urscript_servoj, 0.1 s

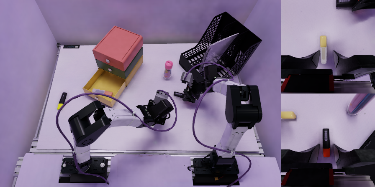R joints 0 108 60 -20 -44 -59, 374 -202 24, 26 70 -67, 93 -35 -1, 51. L joints -63 106 62 -10 -25 -34, 245 -45 39, 61 -27 -74, -36 -93 4, 50. Camera -171 25 972, 50 2 -86, 1 -100 -1
servoj([0.0079, 1.8877, 1.0538, -0.3573, -0.7733, -1.0331]) # right
rq_move(99) # right
servoj([-1.0927, 1.8507, 1.0745, -0.1731, -0.4289, -0.5895]) # left
rq_move(101) # left

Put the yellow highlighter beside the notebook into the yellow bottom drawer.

servoj([0.0269, 1.8882, 1.0552, -0.3423, -0.7570, -1.0402]) # right
servoj([-1.0792, 1.8608, 1.0411, -0.1681, -0.4102, -0.5741]) # left
rq_move(99) # left
